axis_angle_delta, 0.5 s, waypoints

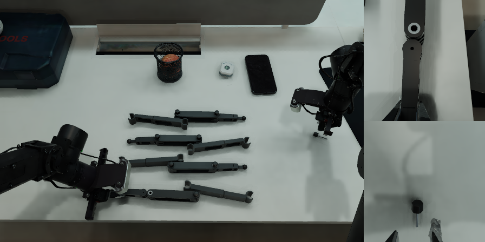R 425 -365 50, -9 -2 -100, 92 -38 -8, 24. L 220 163 26, -1 -60 -80, -100 0 1, 14. Camera 11 -12 724, 52 4 -85, 6 -100 -1

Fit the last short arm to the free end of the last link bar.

right position: 0.5 1.0 -0.6; rotation: -0.99 0.16 0.05 19.7; gripper: 2.6
left position: -0.2 -1.0 -0.3; rotation: 0.97 0.23 0.02 0.3; gripper: 0.0
